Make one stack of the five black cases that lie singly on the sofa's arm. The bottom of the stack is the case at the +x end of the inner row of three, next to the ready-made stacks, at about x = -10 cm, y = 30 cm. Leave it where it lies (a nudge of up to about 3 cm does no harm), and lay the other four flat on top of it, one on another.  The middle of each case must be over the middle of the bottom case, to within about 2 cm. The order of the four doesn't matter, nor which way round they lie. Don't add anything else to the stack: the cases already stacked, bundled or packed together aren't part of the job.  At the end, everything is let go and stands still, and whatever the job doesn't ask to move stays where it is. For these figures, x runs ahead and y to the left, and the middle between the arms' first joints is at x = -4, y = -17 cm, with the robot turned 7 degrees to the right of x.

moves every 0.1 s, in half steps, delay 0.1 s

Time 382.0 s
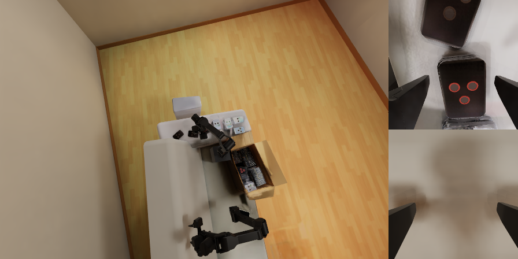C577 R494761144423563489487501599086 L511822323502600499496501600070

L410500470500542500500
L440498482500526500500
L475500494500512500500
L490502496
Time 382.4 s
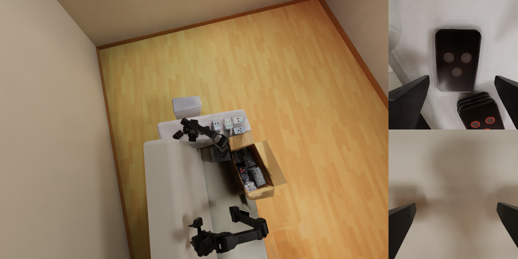C577 R494761144424563489487501599086 L500822320502600499513500599070

hold
hold
hold
L500510500
L500522500
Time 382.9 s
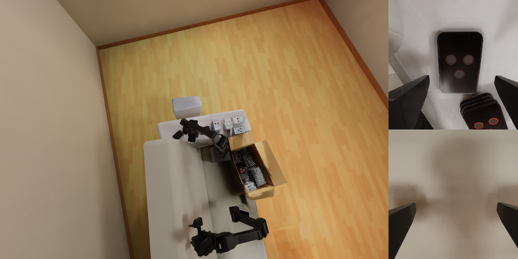C577 R494761144424563489487501599086 L500822320502600499514500599070

L500540500
L498548500
L498538500
L500524500
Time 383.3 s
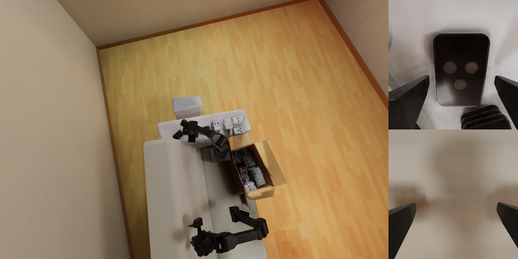C577 R494761144424563489487501599086 L500830320502600499514500599070

L500512502
L500510500
L500504500
hold
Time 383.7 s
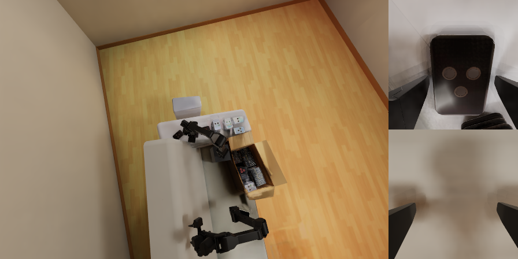C577 R494761144424563489487501599086 L500832320502600499514500599070

hold
hold
L500500500500498500460
L500500500500498500460
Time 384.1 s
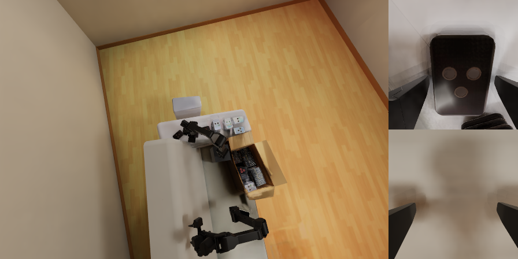C577 R494761144424563489487501599086 L500832320503600499513500599058

L500500500500500500460
L500500500500500500460
L500486500500500500460
L500474500500500500460
